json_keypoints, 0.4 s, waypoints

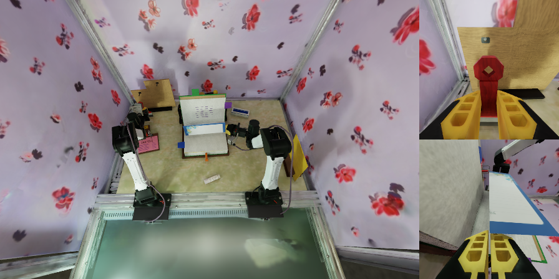R 400 -107 120, 34 94 -9, 0 9 100, 1. L 580 437 105, 99 8 -13, 8 -100 1, 20. Camera -167 -2 963, 50 -1 -86, -2 -100 0
{"right": {"points": [359.1, -219.5, 130.4, 400.1, -108.2, 109.6, 400.2, -106.3, 130.1]}, "left": {"points": [460.9, 428.2, 120.6, 581.0, 417.4, 104.9, 578.0, 457.1, 104.6]}}

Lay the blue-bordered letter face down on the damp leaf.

{"right": {"points": [362.2, -215.5, 127.0, 398.2, -102.4, 106.6, 398.4, -100.6, 126.6]}, "left": {"points": [465.3, 428.3, 124.6, 584.7, 428.1, 108.5, 583.0, 448.1, 108.4]}}
